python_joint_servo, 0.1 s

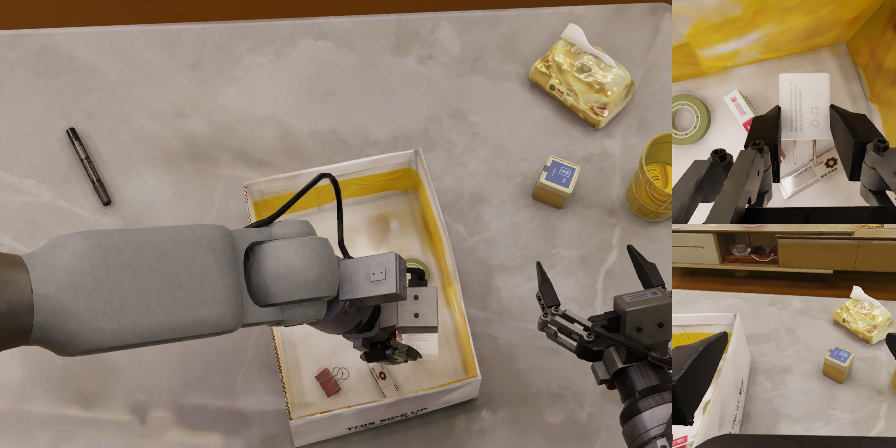R joints -102 76 33 129 12 -12 -2, 414 -209 252, 96 14 -26, 14 -99 -2, 98. L joints -17 -61 89 -96 -53 23 18, 378 -47 73, -3 -50 -87, -100 6 0, 33. Camera 106 65 1064, 40 -2 -92, -5 -100 0
right.servo_j([-1.773, 1.326, 0.569, 2.256, 0.209, -0.214, -0.038])
right.gripper.move(0.098)
left.servo_j([-0.288, -1.061, 1.550, -1.671, -0.933, 0.399, 0.311])
left.gripper.move(0.033)

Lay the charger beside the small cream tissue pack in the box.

left.servo_j([-0.308, -1.035, 1.540, -1.617, -0.949, 0.382, 0.352])
left.gripper.move(0.018)
